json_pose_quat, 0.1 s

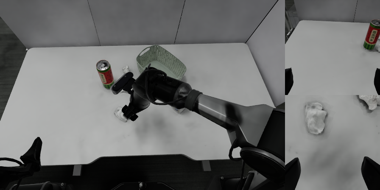R 271 16 130, 17 14 -98, 74 -67 4, 76. L 113 316 257, 90 8 -44, 9 -100 1, 100. Camera 23 4 678, 47 -1 -88, -2 -100 0
{"right": {"position": [0.271, 0.016, 0.130], "rotation": [0.028, -0.908, -0.404, -0.108], "gripper": 0.076}, "left": {"position": [0.113, 0.316, 0.257], "rotation": [0.021, -0.847, -0.038, -0.530], "gripper": 0.100}}

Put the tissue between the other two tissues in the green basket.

{"right": {"position": [0.272, 0.040, 0.118], "rotation": [0.029, -0.909, -0.405, -0.091]}}
